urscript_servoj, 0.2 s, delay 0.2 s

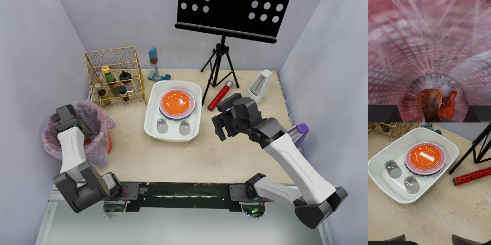R joints 33 58 64 -51 -2 -2, 215 -163 223, 57 41 -71, 59 -81 0, 74. L joints 31 67 47 -39 -9 -10, 213 455 107, 36 40 -84, 70 -71 -4, 29. Camera -169 -5 954, 49 1 -87, 1 -100 0
servoj([0.5682, 1.0180, 1.1156, -0.8934, -0.0377, -0.0426]) # right
rq_move(0) # right
servoj([0.5418, 1.1756, 0.8288, -0.6754, -0.1561, -0.1810]) # left
rq_move(155) # left

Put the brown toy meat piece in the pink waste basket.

servoj([0.5482, 1.2381, 0.7477, -0.6062, -0.1527, -0.1628]) # left
rq_move(255) # left
